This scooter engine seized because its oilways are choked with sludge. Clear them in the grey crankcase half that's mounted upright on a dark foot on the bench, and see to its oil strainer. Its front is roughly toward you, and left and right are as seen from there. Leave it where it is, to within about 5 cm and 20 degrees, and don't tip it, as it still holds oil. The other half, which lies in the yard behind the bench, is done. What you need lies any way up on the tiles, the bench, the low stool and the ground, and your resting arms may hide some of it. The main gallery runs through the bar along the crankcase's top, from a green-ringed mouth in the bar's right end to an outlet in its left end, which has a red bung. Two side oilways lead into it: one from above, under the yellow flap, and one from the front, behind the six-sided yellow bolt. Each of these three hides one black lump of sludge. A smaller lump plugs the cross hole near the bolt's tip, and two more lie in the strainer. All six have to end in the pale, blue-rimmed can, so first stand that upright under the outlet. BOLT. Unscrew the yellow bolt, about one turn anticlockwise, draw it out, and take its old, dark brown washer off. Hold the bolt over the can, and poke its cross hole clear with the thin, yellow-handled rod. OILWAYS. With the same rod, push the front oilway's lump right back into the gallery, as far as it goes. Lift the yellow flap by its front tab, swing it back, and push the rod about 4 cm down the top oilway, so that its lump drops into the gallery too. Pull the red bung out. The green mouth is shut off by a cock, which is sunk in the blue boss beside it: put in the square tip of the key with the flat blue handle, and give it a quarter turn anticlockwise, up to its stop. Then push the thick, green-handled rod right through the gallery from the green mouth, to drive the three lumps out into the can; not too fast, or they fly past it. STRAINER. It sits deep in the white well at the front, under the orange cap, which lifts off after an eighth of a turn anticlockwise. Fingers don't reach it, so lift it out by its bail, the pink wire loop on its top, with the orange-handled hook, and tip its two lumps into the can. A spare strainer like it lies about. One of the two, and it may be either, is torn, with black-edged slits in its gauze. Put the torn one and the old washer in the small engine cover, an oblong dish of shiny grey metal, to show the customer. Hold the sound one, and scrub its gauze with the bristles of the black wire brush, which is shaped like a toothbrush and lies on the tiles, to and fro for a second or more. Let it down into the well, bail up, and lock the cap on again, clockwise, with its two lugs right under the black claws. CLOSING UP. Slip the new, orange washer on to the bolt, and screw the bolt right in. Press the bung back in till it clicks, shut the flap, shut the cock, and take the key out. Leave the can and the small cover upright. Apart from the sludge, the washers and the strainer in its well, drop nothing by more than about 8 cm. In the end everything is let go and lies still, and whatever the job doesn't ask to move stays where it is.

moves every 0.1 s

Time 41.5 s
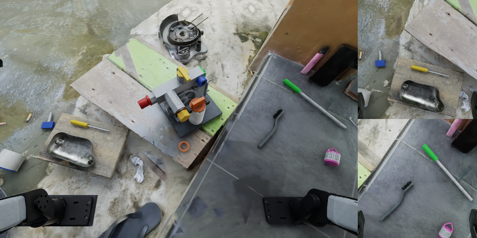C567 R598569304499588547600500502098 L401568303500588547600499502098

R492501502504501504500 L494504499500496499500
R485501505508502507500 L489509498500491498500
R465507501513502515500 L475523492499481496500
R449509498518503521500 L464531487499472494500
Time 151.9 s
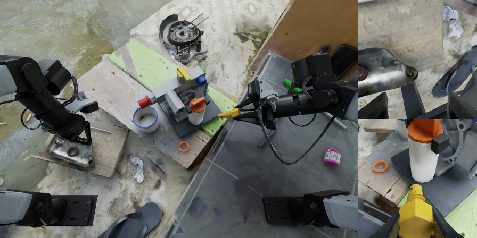C567 R541615298419557509511501599028 L428629281515595472587474459055

L529496479510551498500
L531497481509551498500
L532497483509551498500
L533498486508550498500
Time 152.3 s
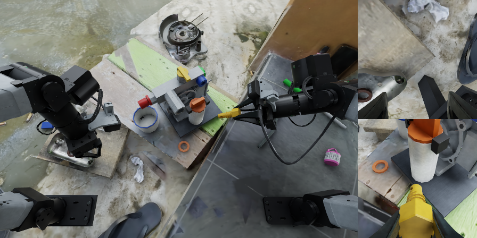C567 R541615298419557509511501599028 L440626274504597477551479417055

L535498488508551498500
L538498492509551498500
L542496496510551497500
L546496501510551496500
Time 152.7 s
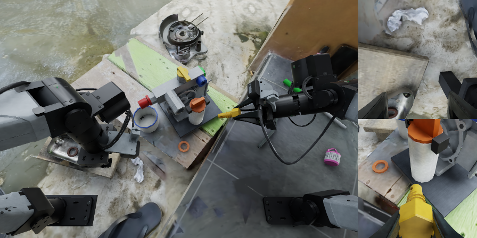C567 R541615298419557509511501599028 L450625268496599484506484401055

L548498503509551497500
L551501506509552498500
L554503508509553499500
L559503513509553499500
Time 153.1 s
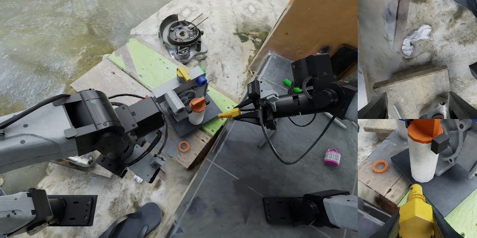C567 R541615298419557509511501599028 L468623267492600497448493415055

L563504516508553499500
L564506522507551500500
L563508524507549501500
L561509526506544501500
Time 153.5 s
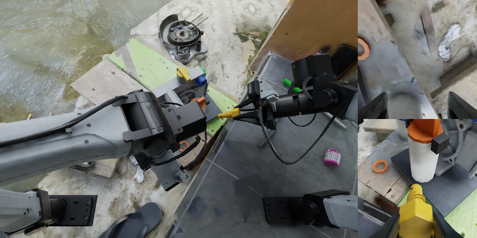C567 R541615298419557509511501599028 L485622271493600506417498445055

L560510525506540500500
L548510521505532500500
L536511516504526501500
L520511510502517502500
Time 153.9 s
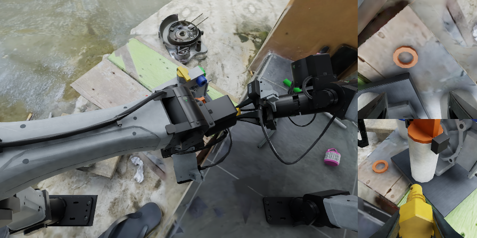C567 R541615298419557509511501599028 L501623278498599513403501477055

L512510507501511502500
L506510504500506502500
L505511503500504502500
L504511502500502502500
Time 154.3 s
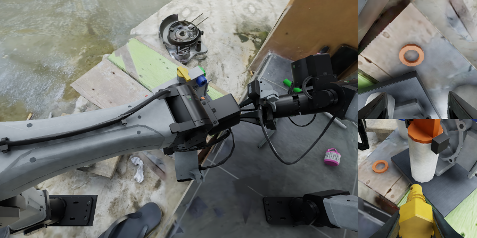C567 R541615298419557509511501599028 L503622279498599514401501483055

L504511502
L504510502
L503506502
L503501501
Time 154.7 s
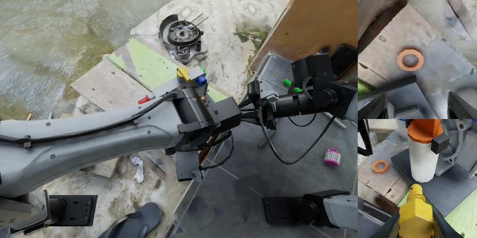C567 R541615298419557509511501599028 L503625279496599513401498484055

L503499501
L503499501
L502499501
hold
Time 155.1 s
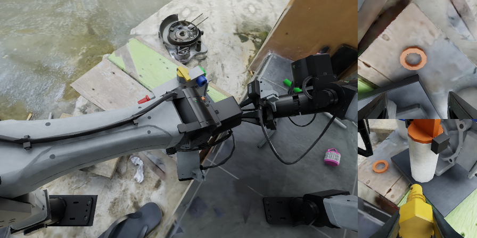C567 R541615298419557509511501599028 L503625279497599514401499484055

hold
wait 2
L504509501500500498500
L509518503501500497500
L507528502
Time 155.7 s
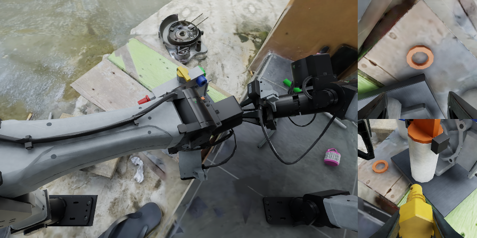C567 R541615298419557509511501599028 L506626280500599515401503484055

L502535501
L499535500499500502500
L499529500
L499522500
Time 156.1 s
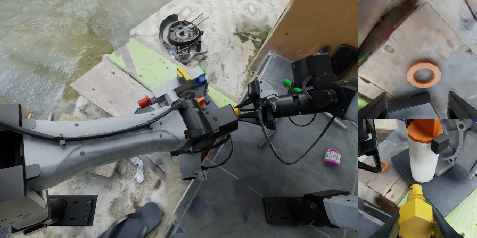C567 R541615298419557509511501599028 L506635280500599515401502484055

L496518500
L495516500499500502500
L494517499498500503500
L493518499498500503500
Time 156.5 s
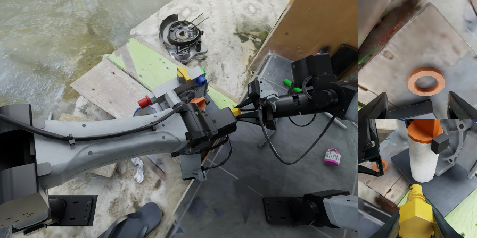C567 R541615298419557509511501599028 L507638281500599515401502484055

L492517499498500503500
L492515499498500503500
L493514499
L493512499
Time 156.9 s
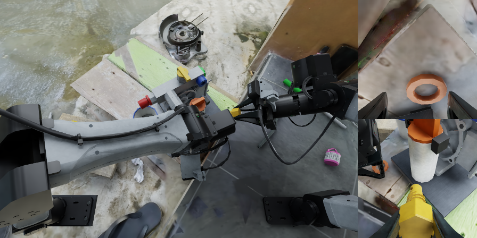C567 R541615298419557509511501599028 L507640280499599515401502485055

L492510499
L492509499
L492509498
L492509498498500503500
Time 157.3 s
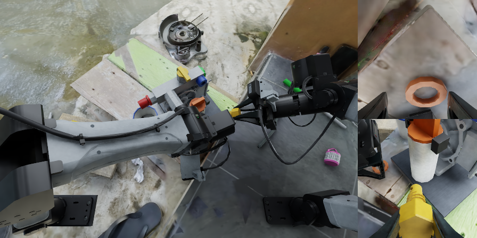C567 R541615298419557509511501599028 L506641280499599515401501485055

L493507498
L496504499
L498502500
L498501500
L498501500
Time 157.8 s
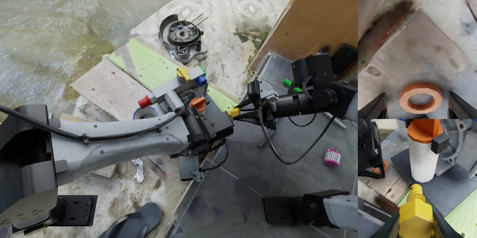C567 R541615298419557509511501599028 L505642280498599514401500485055

L498501500499499500460
L498501500499499500460
L498501500499499500463
L498501500500499500465
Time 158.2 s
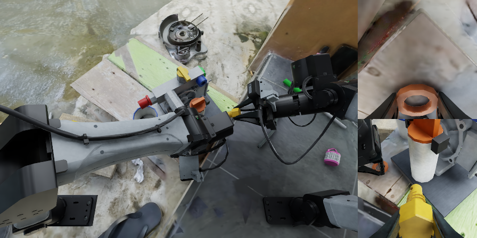C567 R541615298419557509511501599028 L505642280498599514401500485036

L498501500499500500465
L498501500500500500465
L498501500
L498501500
L498501499
L498501500
L498501500
L498501500
L498501500
L498501499
R499500500501500500490 L497494495498499501490
R499499501 L496487491497499502490
R497495502508499501490 L501467484494497496490
R496492502515497501490 L507447478490495489490
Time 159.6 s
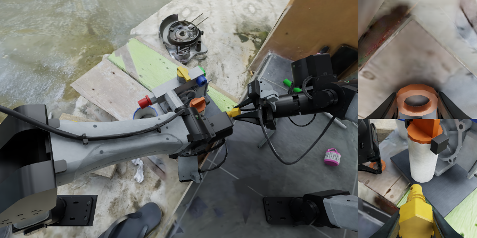C567 R541615298418557510511499599028 L504642278496599510401498484036

R492483498528494503490 L509429479485491474490
R488474494539491504490 L510415483482487461490
R483468491547489506490 L501416487479484456490
R482464492552488506490 L498425491477483456490
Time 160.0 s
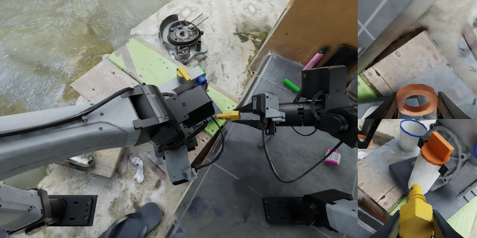C567 R539610294416550518505474596028 L502624274521598497406520472036

R481462492554488507490 L500434494476484456490
R481460493556488507490 L502435496476485455490
R480459493557488507490 L504431502477486454490
R480458492557488507490 L504424507478486452490
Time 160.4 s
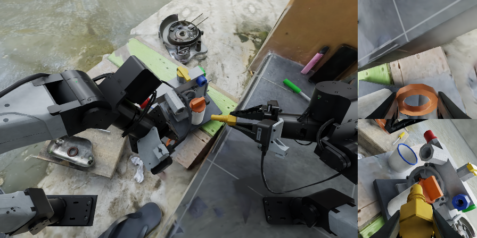C567 R534603288409533526496432573028 L496610274557581485427542446036

R480457492558489508490 L505420513481487451490
R481455491559490509490 L503417516482487451490
R481455491559490509490 L505421515483487453490
R482455490559490510490 L506425514483486456490
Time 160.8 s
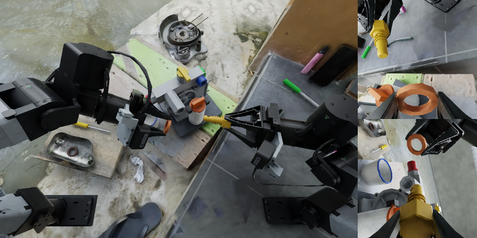C567 R527593283403511523495403525028 L494594281589543489465551421036

R482461491554491509490 L518443506488491467490
R482469490548491508490 L529456501493495478490
R486475492538493506490 L532464498498498485490
R491478494530496506490 L531475495500500491490
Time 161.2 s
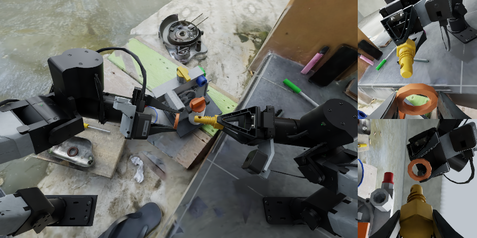C567 R521589281401500514499401489028 L500588281596526490479546414036

R496479496522498505490 L520479500502499493490
R498483498515500504490 L512478504504498494490
R499487499511501504490 L508475506505498493490
R499488500508501503490 L507474505506498493490
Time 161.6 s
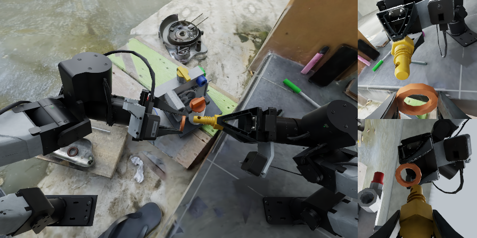C567 R521587280401497512501402478028 L502589280596526490479543412036

R499489500507501503490 L507475504506499493490
R499491500506501503490 L506475504506499493490
R499491500505501503490 L505478502505499494490
R500493501504501502490 L503484501504499496490
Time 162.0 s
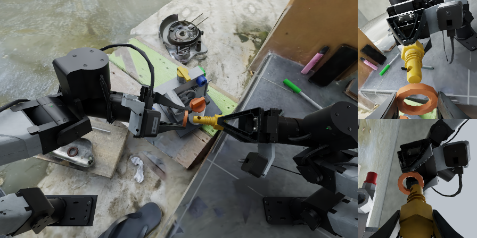C567 R520585279401494510503404474028 L504585281597522492482547414036

R500497503 L501490500502500498490
R500499503 L500493499
R500500503 L499495499
R500500502 L499498499
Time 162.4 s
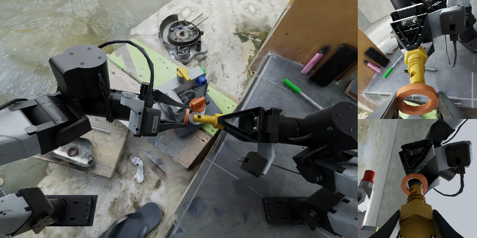C567 R520584279401493511503404472028 L504583282598521492483549414036

hold
hold
hold
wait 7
L501501499
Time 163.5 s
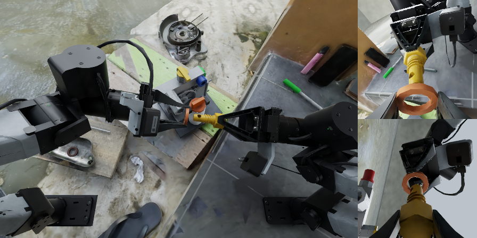C567 R520584280401493511503404472028 L504583281597521492483549414036

L503500499500499500490
L506500499
L509500499
L512500500
L513500502
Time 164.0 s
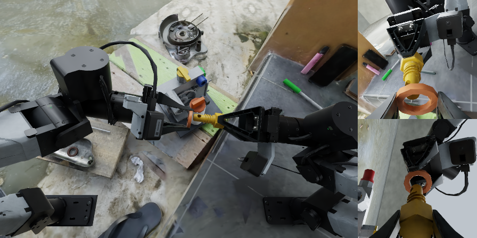C567 R520584280401493511503404472028 L506582280597521491482549415036

L514502503
L515504504
R500500500477499503490 L515503502
R500500500454497506490 L516502501
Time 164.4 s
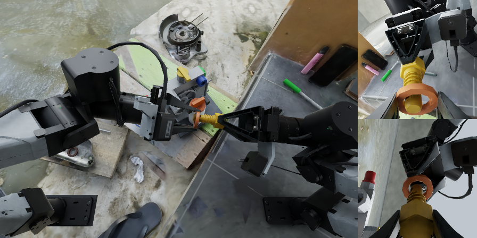C567 R520584280401493511504402481028 L510583280597522492482549415036

R500500500434495508490 L512502502
R500500500425495509490 L510502502
R500500500419494510490 L507502502
R500500500417494511490 L506501502
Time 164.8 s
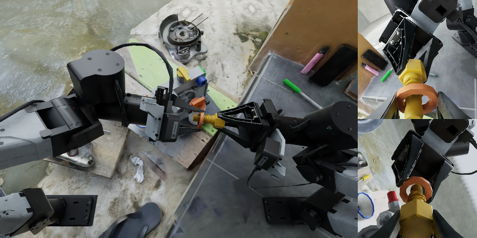C567 R520584280401494511510408538028 L511583280597522492482549414036

R500499500416494511490 L506501502
R500499500415494511490 L506501502
R500499500415494511490 L506501502
R500499500415494511490 L506501502
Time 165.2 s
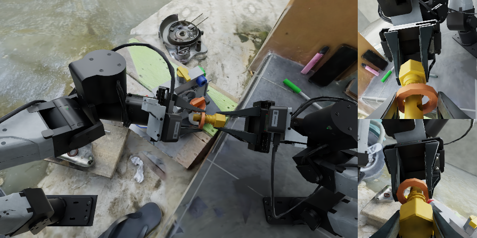C567 R520584280401494511513464592028 L512583279597522493483549414036

R500499500415494511490 L505501502
R500499500415494511490 L504500502
R500499499415494511490 L503499501
R500499499416494511490 L502499500
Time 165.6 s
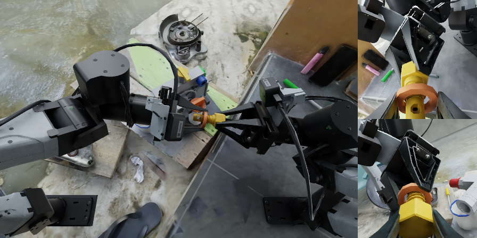C567 R520584280401494512508543590028 L513584280597521493483549414036

R500499499416494511490 L502499499
R500498499416494512490 L502499499
R500498499439495509490 L503499499
R500498499462497506490 L503499499
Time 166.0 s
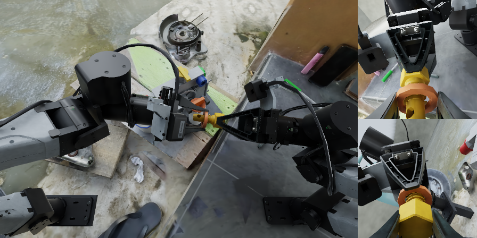C567 R520585280401494512498595530028 L514584280597521494484549414036

R500498499481499503490 L505499499
R500497499492499502490 L507499498
R500497499496500501490 L507499498
R500497499 L507499498
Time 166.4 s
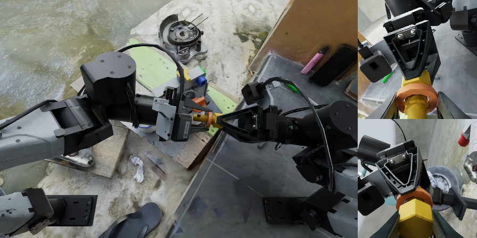C567 R520585280401494512497598518028 L516584280597521494484549414036

R501497499 L506499498
R501497499 L506499498
R500498500 L504500499
hold
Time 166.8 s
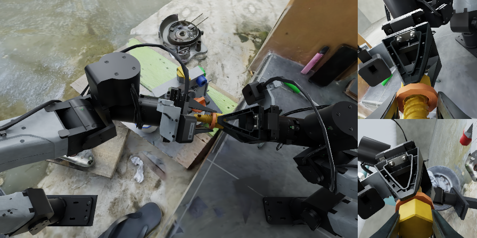C567 R520584280401494512496598517028 L518584279598521493483549415036

hold
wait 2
L500501500500501500520
L500501500500501500520
L499501500500501500518
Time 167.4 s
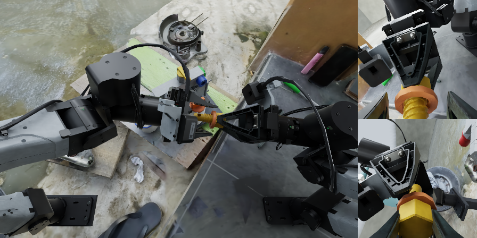C567 R520584280401494513496598517028 L518583280598521493484549415054

hold
hold
hold
hold
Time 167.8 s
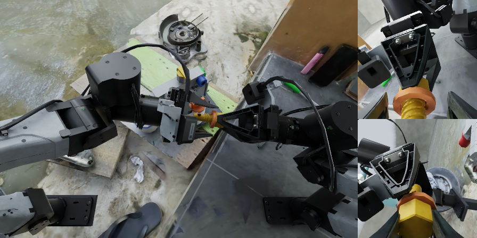C567 R520584280401494513496598518028 L518583279598520492483549415055

L499502501
L499502501
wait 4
L491503498499501501500
L483504497498503502500
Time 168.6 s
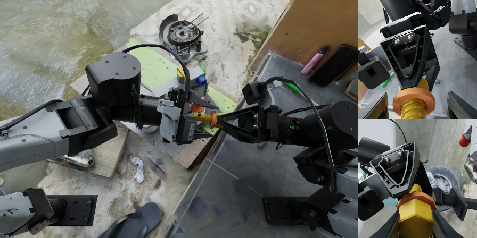C567 R520584280401494512496598518028 L517584279598520491482549415055

L461506500496501504500
L442507502494499505500
R500501500 L427510504487491509500
R500502501 L424514504481485513500
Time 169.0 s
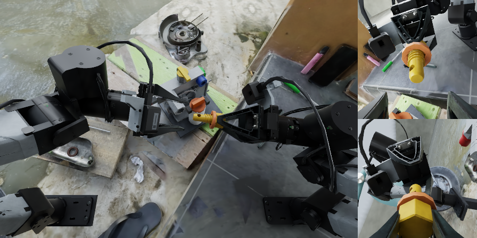C567 R520584280401494512496598518028 L500584283597524497487544411055

R500506503505503497490 L424522502476480517500
R500509504509505494490 L424528500472478519500
R500510505522510487490 L424533500470477519500
R501510506533515482490 L425535501469476519500
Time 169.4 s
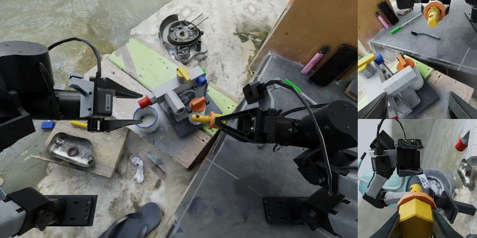C567 R519585280401497515502595532028 L476587288591538515506524403055

R501506507546518478490 L427537502470477518482
R502508510552521475490 L429533503472477517482
R502511512555523473490 L431530507476478516489
R503511512557524472490 L432531509477478516500
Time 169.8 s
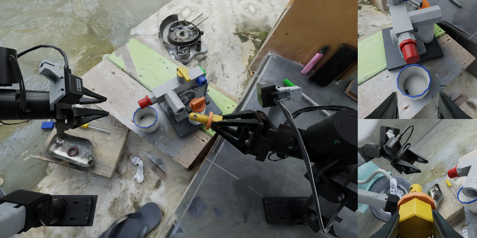C567 R518582278404502529524563574028 L453595294578556528532503405037

R504511512558523470490 L434537511477479516500
R505511512558523469490 L434540512478479517500
R506515513556522467490 L435540512478479516500
R507518512555522464490 L435539513479479516500
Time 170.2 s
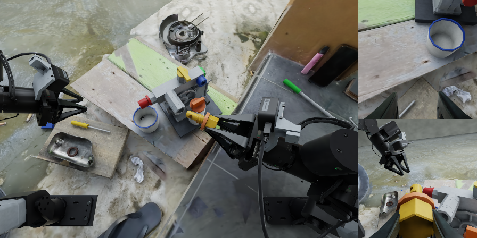C567 R516582277411502545545504589028 L432607301562572531555489417037

R508522512553522461490 L435538513479479516500
R509523511552522460490 L435537513479479516500
R509524511550522458490 L434537513478478516500
R510524511549522457490 L434537512477476515500
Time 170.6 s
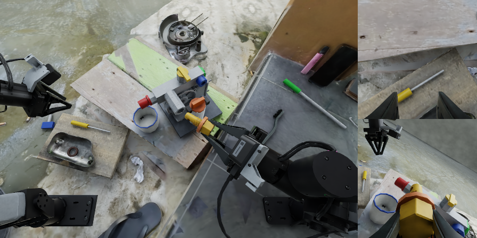C567 R514587277419506559546444569028 L412619309544586528574484434037

R510522510547522456490 L434537510476475515500
R511519510546522456490 L434536509476475515500
R511516509544522456490 L435536508476475515500
R512513508544522458490 L435536507476475514500
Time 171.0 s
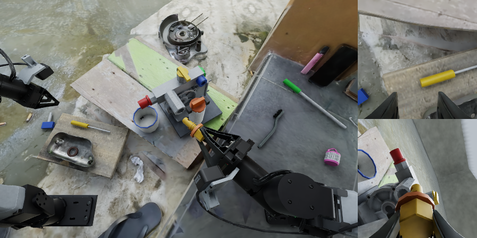C567 R512595276431509572517405528028 L391631317526595518589484457037

R510515505542520459490 L437538504476475514500
R509517503541518459490 L439540501475475513500
R505516510534514465490 L442541498475476512500
R501513517527511471490 L443541497475476512500
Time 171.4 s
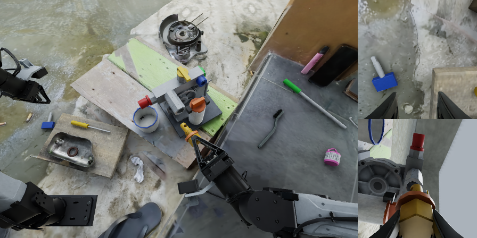C567 R510603275441507581478403492028 L374642323513599506597489479037

R501505521517509483490 L447541497477478511500
R499497521510507493490 L451540497478479510500
R501491516505505500490 L464531493482483507500
R503493509502503502490 L475522490485487505500
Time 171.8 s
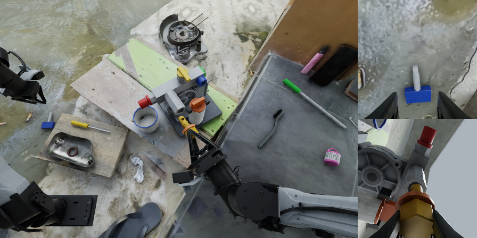C567 R508605281447503585463409480028 L356658329502600492600498500037

R505498505 L489509483487492502500
R505501504 L496501483490495501500
R505501504 L501499481491496499500
R505501503 L502500481491497499500
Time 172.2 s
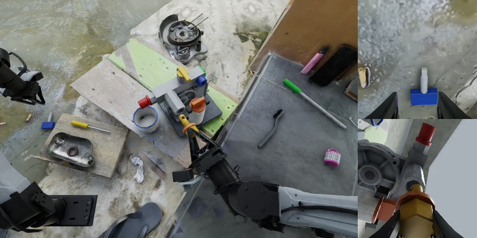C567 R508604281448503585463409480028 L354659330500599489600500504037

R504502502 L502500482492497499500
R504502501 L501500483493498499500
R503502501 L501500486494498499500
R503502500 L501501489495499499500
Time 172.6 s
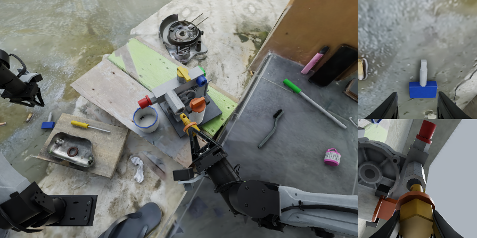C567 R509604282448503586463409480028 L354659327502599485600499506037

R502502500 L502501493497499500500
L502501497
L501502500
L502502500
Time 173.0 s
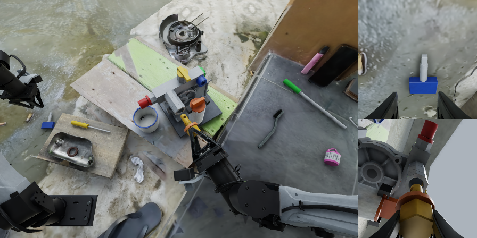C567 R509605282448503586463409481028 L354659325501599483600500507037

L502501500
L502501500
L502502500
hold
hold
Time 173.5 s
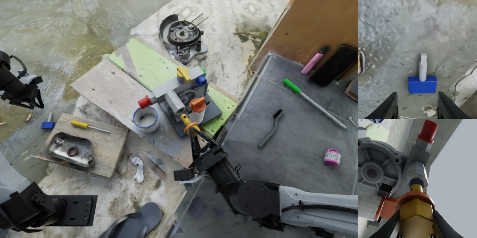C567 R509605282448503586463409481028 L354659325502598482600499507037

hold
L499500502
L499499502
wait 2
R499500501
R499500502
R498500503
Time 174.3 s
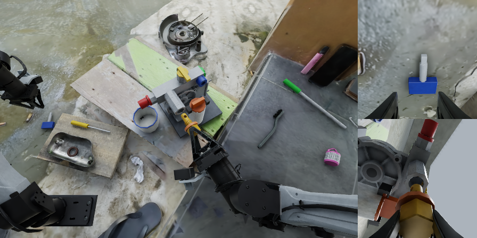C567 R510605282449503586463409481028 L354659325502598483600500507037

R498500503
R496500503
R495500503
R494500504
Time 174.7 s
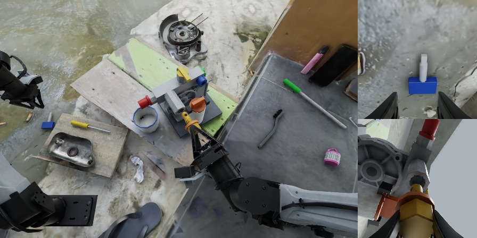C567 R510605283449503586463409481028 L354659325502598483600500507037

R493500506
R492500506
R491501506
R490501505
